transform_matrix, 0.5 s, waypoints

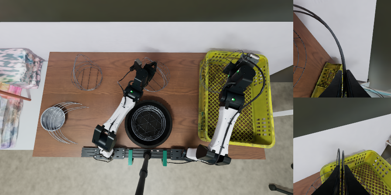R 484 -434 441, 84 -46 -28, -48 -88 1, 7. L 527 -32 295, 84 -45 -30, 20 -26 94, 7. Camera 149 -1 1102, 22 1 -98, 2 -100 -1
right matrix: 0.250 -0.477 0.843 0.484 -0.120 -0.879 -0.461 -0.434 0.961 0.014 -0.277 0.441; gripper: 0.007
left matrix: 0.504 0.203 0.839 0.527 0.855 -0.258 -0.451 -0.032 0.125 0.944 -0.304 0.295; gripper: 0.007

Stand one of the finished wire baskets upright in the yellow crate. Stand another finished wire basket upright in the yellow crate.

right matrix: 0.264 -0.517 0.814 0.493 -0.130 -0.856 -0.501 -0.553 0.956 0.026 -0.293 0.414; gripper: 0.000
left matrix: 0.508 0.240 0.827 0.525 0.853 -0.274 -0.445 -0.031 0.120 0.931 -0.344 0.260; gripper: 0.000
